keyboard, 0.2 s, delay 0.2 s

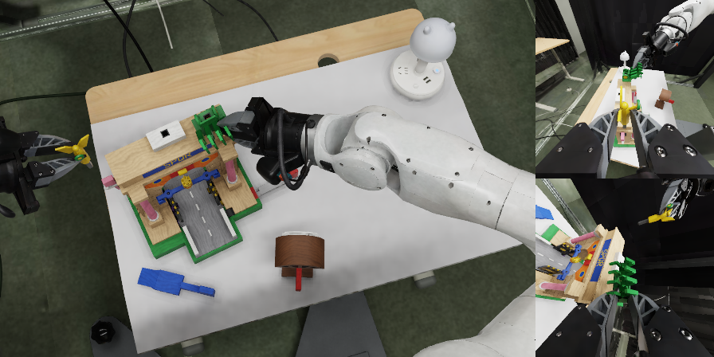R -63 890 392, -84 44 31, -35 -89 30, 13. L -288 833 319, 74 56 38, 45 1 -89, 15. Camera 1230, 0 95 32, 100 0 0

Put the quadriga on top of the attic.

R> a18 r2 s2 k1 j2 x13 L> x15
